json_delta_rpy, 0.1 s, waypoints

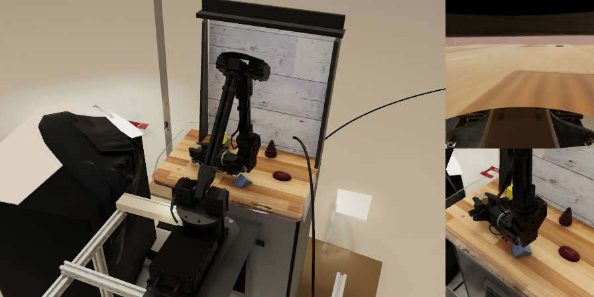R 266 134 49, 26 95 -17, -96 27 1, 24. Camera -589 -269 723, 76 29 -58, 36 -93 0

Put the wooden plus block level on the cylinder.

{"arm": {"position": {"x": 5.2, "y": -0.9, "z": 3.2}, "rotation": {"roll": 0.6, "pitch": -1.4, "yaw": -0.2}, "grip": 0.25}}
